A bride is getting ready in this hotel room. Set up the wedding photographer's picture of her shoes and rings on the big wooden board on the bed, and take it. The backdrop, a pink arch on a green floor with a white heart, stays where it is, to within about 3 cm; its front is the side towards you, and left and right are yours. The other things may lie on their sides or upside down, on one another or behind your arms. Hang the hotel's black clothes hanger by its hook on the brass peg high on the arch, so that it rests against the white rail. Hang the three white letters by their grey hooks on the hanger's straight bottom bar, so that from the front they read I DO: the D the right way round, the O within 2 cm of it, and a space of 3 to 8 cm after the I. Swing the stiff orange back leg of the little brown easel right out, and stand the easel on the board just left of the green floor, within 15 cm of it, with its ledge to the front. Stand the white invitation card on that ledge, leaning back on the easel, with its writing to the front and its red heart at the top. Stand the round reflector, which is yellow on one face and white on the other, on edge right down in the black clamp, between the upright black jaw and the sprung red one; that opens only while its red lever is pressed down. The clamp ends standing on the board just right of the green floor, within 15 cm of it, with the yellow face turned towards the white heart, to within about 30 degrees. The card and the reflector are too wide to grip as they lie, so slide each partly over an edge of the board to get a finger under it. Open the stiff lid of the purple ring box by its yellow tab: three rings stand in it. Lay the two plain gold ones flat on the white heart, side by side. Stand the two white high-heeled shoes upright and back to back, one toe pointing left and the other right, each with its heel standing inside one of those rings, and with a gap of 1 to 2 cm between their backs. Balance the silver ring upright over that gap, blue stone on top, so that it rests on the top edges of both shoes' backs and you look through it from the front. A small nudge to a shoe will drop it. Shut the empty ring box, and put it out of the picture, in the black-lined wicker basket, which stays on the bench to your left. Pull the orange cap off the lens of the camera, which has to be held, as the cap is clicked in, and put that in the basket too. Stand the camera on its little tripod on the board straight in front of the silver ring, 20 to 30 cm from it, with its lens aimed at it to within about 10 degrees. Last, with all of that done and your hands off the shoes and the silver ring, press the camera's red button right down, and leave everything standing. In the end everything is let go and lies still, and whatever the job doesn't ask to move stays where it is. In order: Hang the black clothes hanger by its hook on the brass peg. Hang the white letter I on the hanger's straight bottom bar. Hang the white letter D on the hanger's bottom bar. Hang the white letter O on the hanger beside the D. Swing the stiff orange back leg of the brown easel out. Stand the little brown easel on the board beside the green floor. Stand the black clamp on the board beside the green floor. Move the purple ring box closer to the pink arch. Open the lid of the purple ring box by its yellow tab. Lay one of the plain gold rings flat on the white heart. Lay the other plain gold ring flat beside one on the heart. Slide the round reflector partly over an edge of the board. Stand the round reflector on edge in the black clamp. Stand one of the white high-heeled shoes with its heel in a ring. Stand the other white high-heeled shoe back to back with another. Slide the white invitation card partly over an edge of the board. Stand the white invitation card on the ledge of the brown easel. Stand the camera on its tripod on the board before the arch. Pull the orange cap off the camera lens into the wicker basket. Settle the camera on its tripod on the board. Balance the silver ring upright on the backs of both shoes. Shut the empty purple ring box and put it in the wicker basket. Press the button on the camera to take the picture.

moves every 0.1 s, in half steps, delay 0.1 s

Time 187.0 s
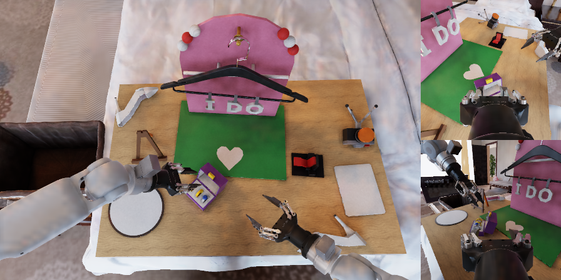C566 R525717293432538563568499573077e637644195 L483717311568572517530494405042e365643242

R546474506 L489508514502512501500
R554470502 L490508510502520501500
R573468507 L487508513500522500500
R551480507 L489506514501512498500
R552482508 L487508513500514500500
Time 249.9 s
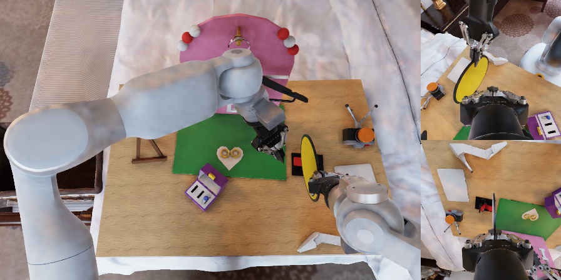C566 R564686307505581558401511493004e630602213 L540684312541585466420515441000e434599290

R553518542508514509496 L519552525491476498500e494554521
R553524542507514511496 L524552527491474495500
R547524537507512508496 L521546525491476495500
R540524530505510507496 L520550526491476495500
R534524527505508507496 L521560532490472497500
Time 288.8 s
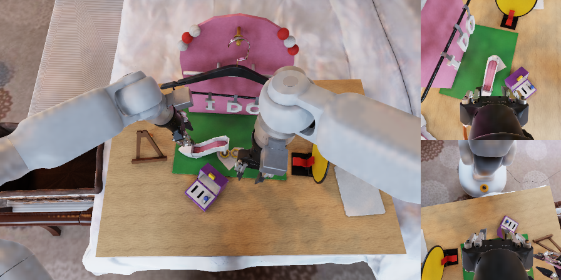C566 R517679297487598488402489518040e592581251 L479703340534594508521500402049e392607274

L434488516505478497500
L426490523507476495500
L430496526507476495500
L432500531505478497500e476494469
L432502531504478495500e483492474
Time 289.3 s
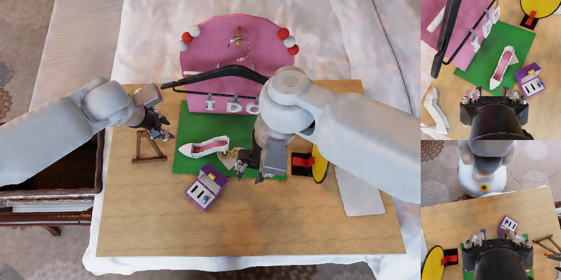C566 R517679297487598488402489518040e592581251 L463701344535592519540504408048e383606263

L452498525504484498500
L454504530504486498500
L447508537505482497500
L432514543504478495500e495494491
L456510526502486497500e508478496
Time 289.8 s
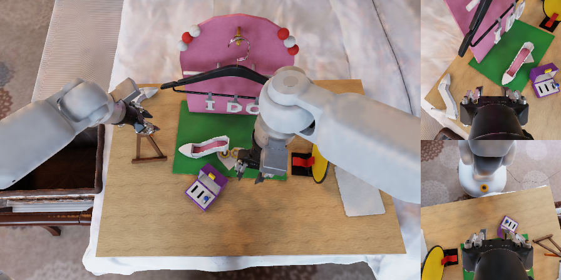C566 R517678297487598488402489518040e592581251 L450702352535590527554505416048e380606259

L453510534504486501500
L451516543504482498500
L440524550504480495500
L458516533502486497500e511488509
L463518534504486498500e517484514
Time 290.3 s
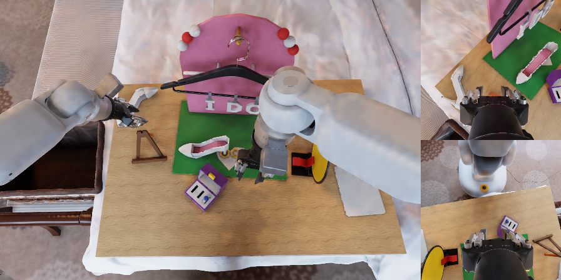C566 R517678297487598488402489518040e592581251 L439706361533588534565504424048e380606260

L454522545506484499500
L445534550504480498500
L464524533503486500500
L473524534503486500500
L473530547505484497500e524508531
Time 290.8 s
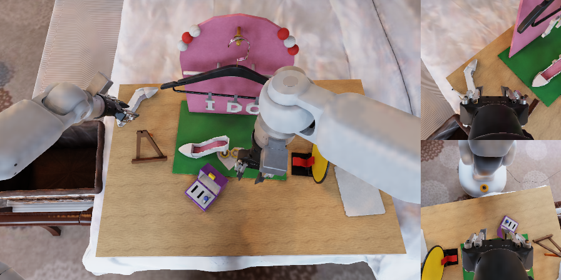C566 R517678297486598488402489518040e592581251 L429712370530586541575505434048e383607264

L462542554505482497500e525514536
L467530535502488501500
L474530533501486498500
L484530543504486498500
L480536538503486500500
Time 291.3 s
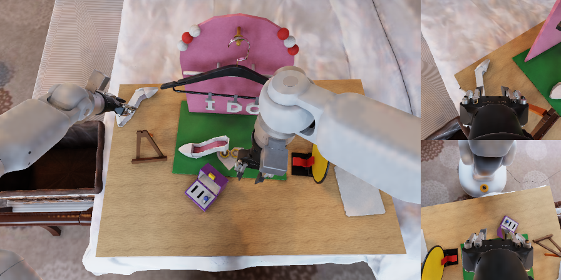C566 R517678297486598488402489518040e592581251 L423721380527584547583504445048e387610270

L485528532504488498500
L491514521503494500500
L495514516501496498500
L497510520501494498500
L495514516
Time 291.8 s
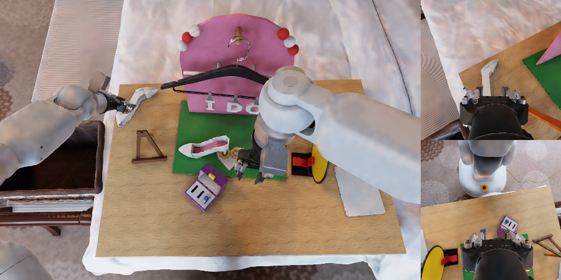C566 R517678297486598488402489518040e592581251 L421727386524583550587504452048e390615275

L496510515503496500500
L497508513
L496510512501496498500
L496508515501494498500
L497508513
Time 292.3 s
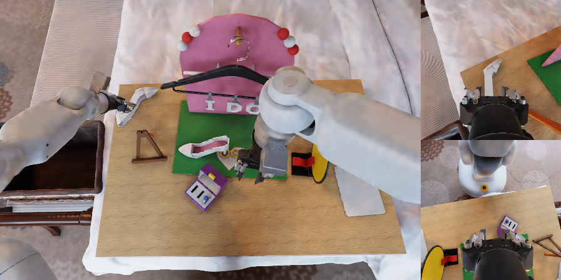C566 R517678297486598488402489518040e592581251 L420730389523583552589504455048e391618277

L500502510
L501498506
L502498504
L503498502
L503498502
L502498504
hold
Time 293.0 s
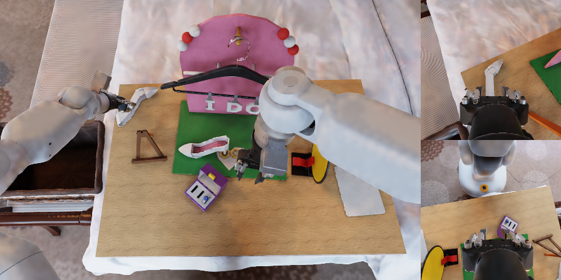C566 R517678297486598488402489518040e592581251 L419731390522582552590504456048e392619278

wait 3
L500518513500496500500
L501538524500492500500
L500532516
L499526514
L499524520502496501500
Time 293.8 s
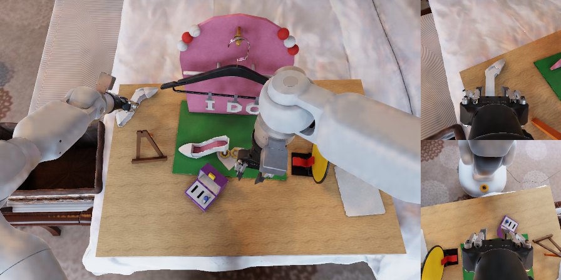C566 R517678297486598488402489518040e592581251 L420736394521582553591504459048e396623281

L503530515
L502524514
L498516512
L501512508
L501512508
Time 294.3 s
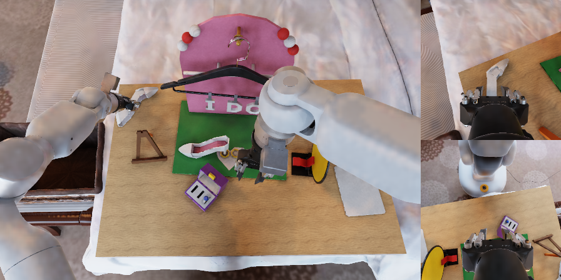C566 R517678297486598488402489518040e592581251 L420742397519582554592504460048e400628285

L504512508
L501512508500498500500
L502512507
L501510506
L500504503500500500463
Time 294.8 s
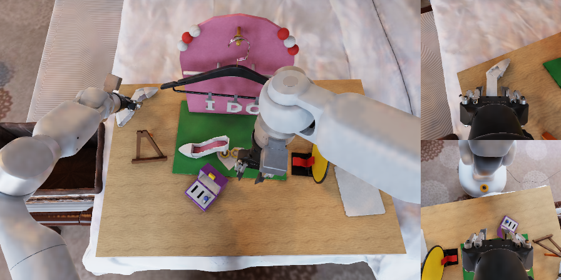C566 R517678297486598488402489518040e592581251 L421745399519582554592504461048e402631286

L500500500500500500463
L500498500500500500474
L500500500500500500488
L501500498500500500487
L501500498500500500487
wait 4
R499498502504502508500 L498482499
R499496502510504516500 L498466499
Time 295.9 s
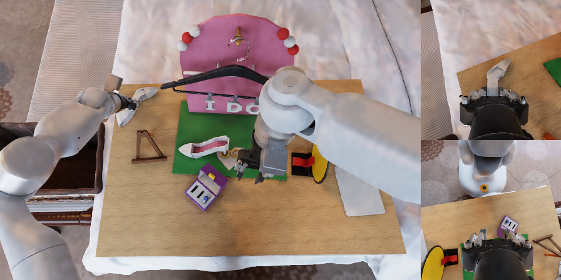C566 R516679297485598489402488518040e594581250 L421745399519582554592504461025e401630286

R502494501517506521525 L499442494502498497490
R500492500518506522525 L501432486502498494490
R500494497512504517517e558536472 L501450486
R500494497510504516500e556540475 L504452482502498494490
R498496499512506520500 L507446472501496493490
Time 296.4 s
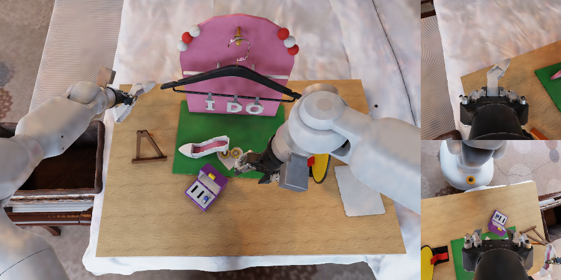C566 R516677298470595502407470519064e607586242 L422732397521581555593501462025e395622281

R500496497514506521500 L505434471500496490490
R500496497513506518500 L515432468502496488490e452478451
R500496497513506518500 L515436466503494490490e450484447
R500496497514506521500e549548457 L522434466503496487490
R500498497507504513500 L519456479502500491490
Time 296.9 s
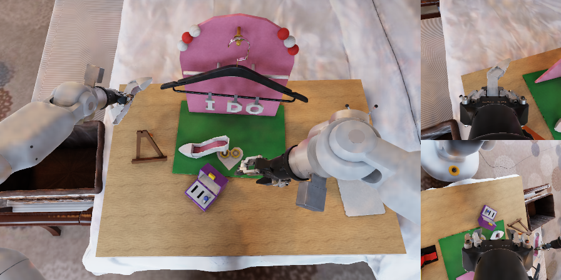C566 R515676299454587516414452518064e619595233 L424717388526578557594493467025e385616270

R500498497507504513500 L515458478503498492490
R497494500513506516500 L520450465500494490490
R501496498513508518500 L525438461500494487490
R500498497507504513500 L522456479503498492490
R502500497507504513500 L521462476502498494490
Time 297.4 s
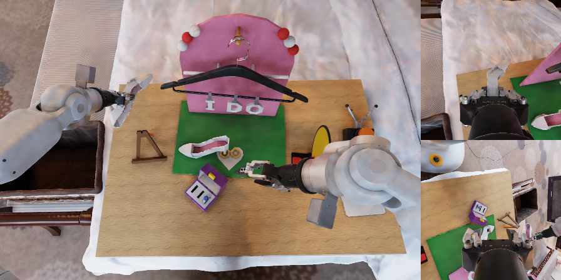C566 R514675299444578527422439516064e627604224 L428705381530575558594485470025e377614260

R500498500512504517500 L527456463500494490490e480486464
R500500497512506520500 L534442458500494487490e478486457
R502500497508506512500 L520464472501498493490
R502502497507504511500 L522470472501498493490
R500496500510504516500 L528464461499494492490
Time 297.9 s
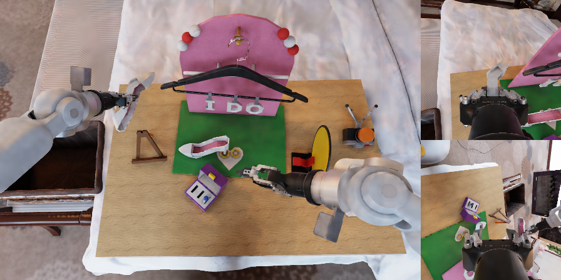C566 R514674299436567536432428512064e632612216 L434695373533573560594478474025e373612252

R501500498511506519500e520548459 L540454453499494489490
R502502497507504511500 L530466472501498493490
R501502496505504509500 L531470471501498493490e495490481
R500496503507504511500 L534466461497494490490e493492477
R501500498507504511500 L543462452497494490490
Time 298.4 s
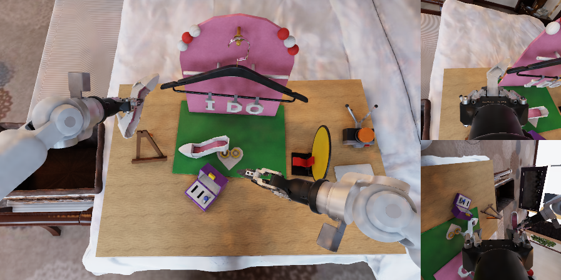C566 R513673300430556544441420508064e635619210 L442686364536571561593470480025e369613245

R503502500505504507500 L528476468499496494490
R501504498 L534476471498498493490
L540472463497494490490
L550464456499494489490
L535476469498498493490
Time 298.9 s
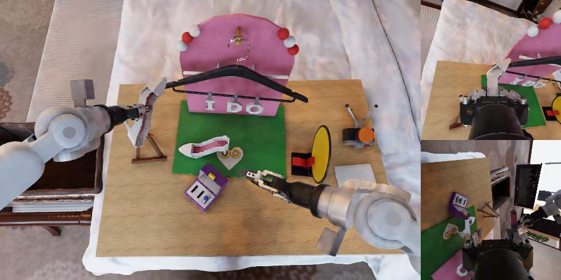C566 R513673299428552546444417506064e636622207 L451680354538570560591462486025e367613241

L534480471499498494490
L543480462496494492490
L557476451495496491490
L535482472
L538486471498498496490
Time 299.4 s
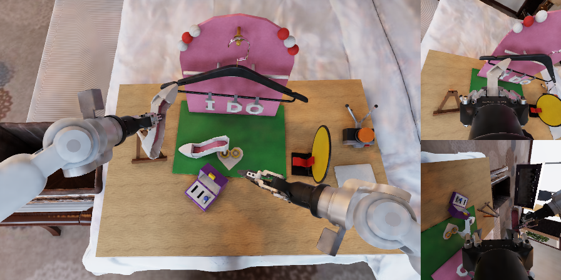C566 R513673300428552546444417506064e636622207 L461675344541569559589455491025e367613239

L549488465495494493490
L562484454493496492490e506498515
L537488473e501508511
L541496474497500495490
L552500467493496492490
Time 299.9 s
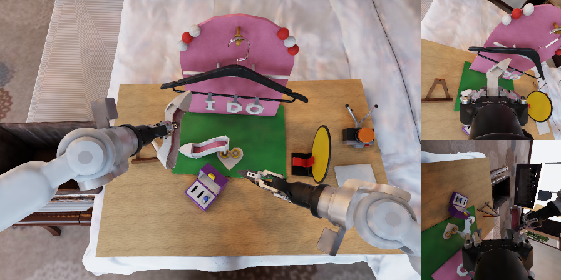C566 R514673300428552546444417506064e636622207 L472672336542570558586450497025e368612242

L562500457492498494490
L538498474e502540530
L546504478494498495490
L557510476491496493490
L573514466487500490490
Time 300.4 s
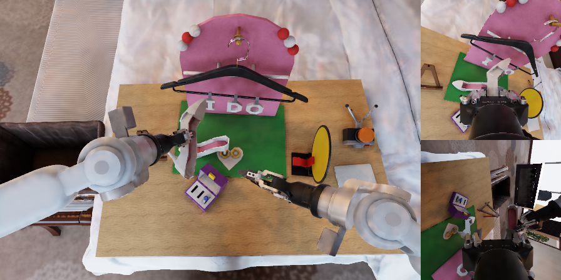C566 R514673300428552546444417506064e636622207 L483673329543571555584446504025e371618251

L546508480492500494490
L543514491494500495490
L544520496492500497490
L545524495491500498490
L537516499491500498490
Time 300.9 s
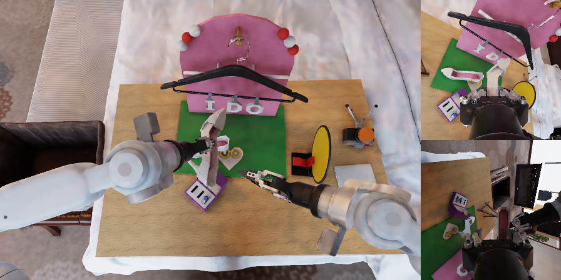C566 R514673300428552546444417506064e636622207 L496677325546573550582443509025e376629263

L521508499
L516508505
L515512507498500499490
L515514507496500499490e518534519
L512514507e516542518
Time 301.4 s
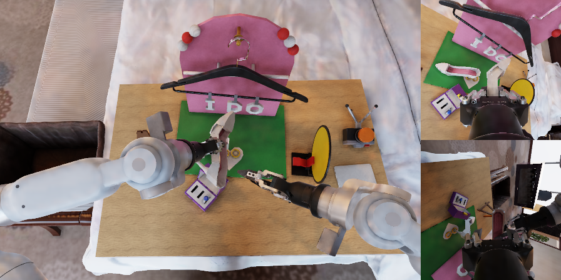C566 R514673300428552546444417506064e636622207 L501680325547575546581443511025e381633269

L515508507
L513508506497500500490
L511508506
L509506505e513530510
L505506504e508530506
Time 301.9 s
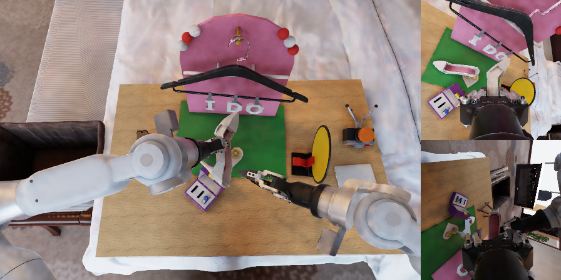C566 R514673300428552546444417506064e636622207 L504682325547576545581443512025e384638272

L504502501
L499498504
L499498504
L499498504
L499500504
hold
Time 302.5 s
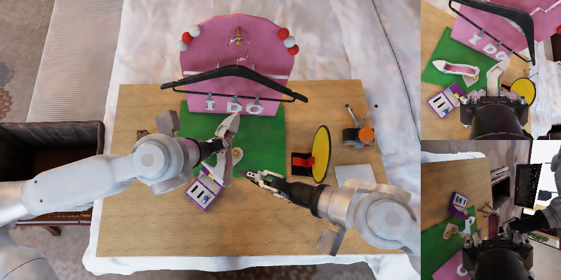C566 R514673300428552546444417506064e636622207 L504683325547576545581443512025e385642273

hold
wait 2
R487510507502500501500
R473518514503500502500
R462530516503500502500
R462530516503500502500
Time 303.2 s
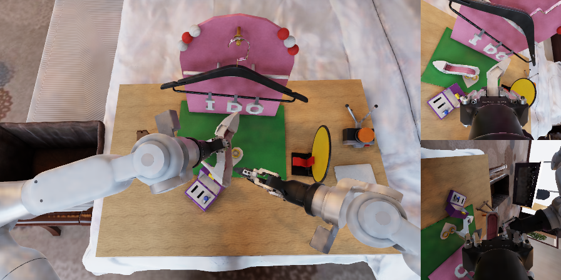C566 R510675302428550548445416505064e635621211 L504683326547576545581443512025e385642273

R470526509
R475520509
R478516511503500500500
R480514509
R483514505
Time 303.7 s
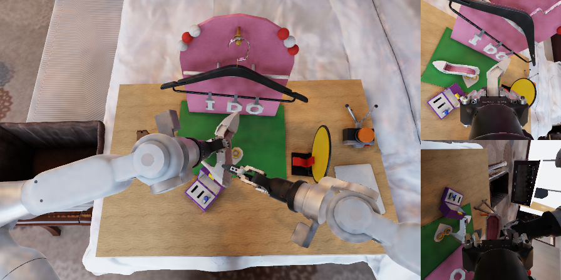C566 R504680306428548550446416503064e633620221 L504683326547576545581443512025e385642273

R488508503
R489508504
R488506506
R488508506
R488506506e495510519
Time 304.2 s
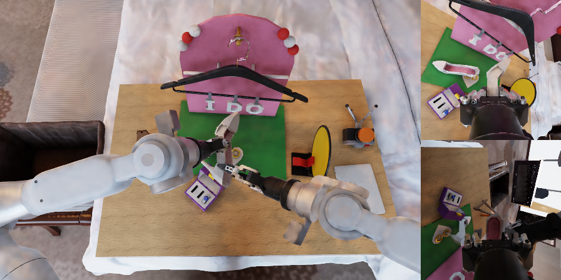C566 R501682307428548550446416503064e631619225 L504683326547576545581443512025e385642273

R490504503500498500464e498510512
R494502501500500500464
R497500500500500500474
R496498499500498500489
R497498498500498500489
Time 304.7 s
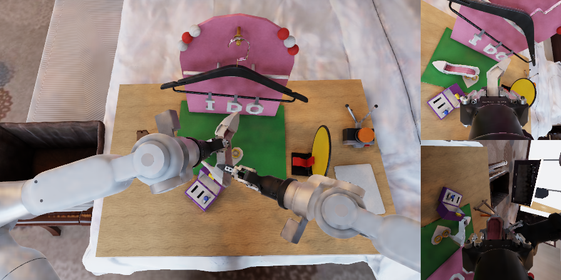C566 R500683308428548550446416504041e631621227 L504683326547576545581443512025e385642273

R497498498500500500489
hold
hold
hold
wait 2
L501500498498500499516
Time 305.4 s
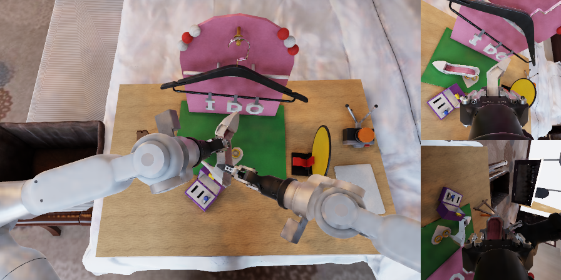C566 R500683308428548550446416504041e631621227 L504683326547576545581443512025e385642273

L501500498498500499516
L500500500498500499512
R503500505
R503500505
R503500505
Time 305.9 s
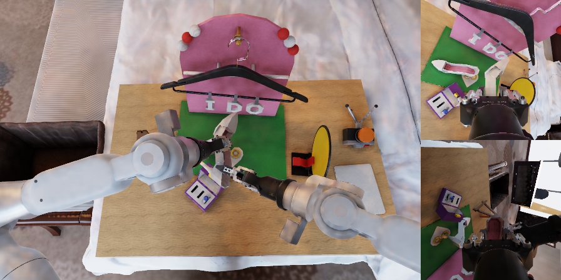C566 R499683307428548549446416503041e631621228 L505683326547576544581442512039e385642273

hold
L495492496
L491484493
L482468484
L477458477e488506486
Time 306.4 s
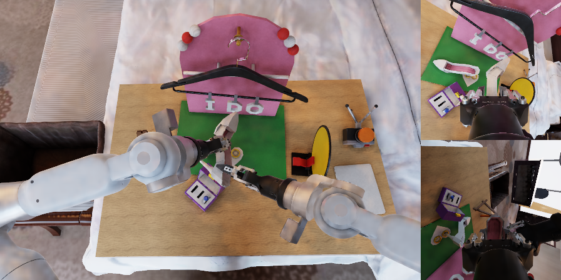C566 R500683308428548550446416503041e631621228 L503681325547576544581442513039e384642272

L473448476e493532489
L472446470
L477450474
L486458476
L494478485
